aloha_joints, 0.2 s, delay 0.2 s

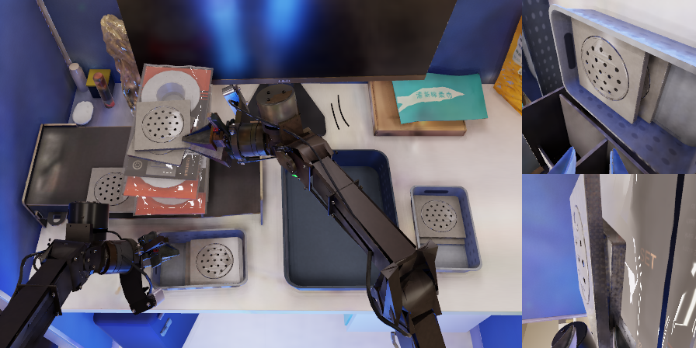R joints 25 131 124 -14 -46 65, 510 75 263, 25 93 -27, 4 -29 -96, 24. L joints -5 97 64 -29 38 158, 367 139 110, 24 -69 -68, 3 71 -71, 24. Camera -7 3 1005, 51 -5 -86, -11 -99 0
[-0.096, 1.689, 1.125, -0.507, 0.671, 2.760, 0.27, 0.428, 2.287, 2.164, -0.252, -0.809, 1.139, 0.27]

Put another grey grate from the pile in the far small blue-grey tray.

[-0.096, 1.689, 1.125, -0.507, 0.671, 2.760, 0.27, 0.429, 2.290, 2.163, -0.239, -0.819, 1.146, 0.08]
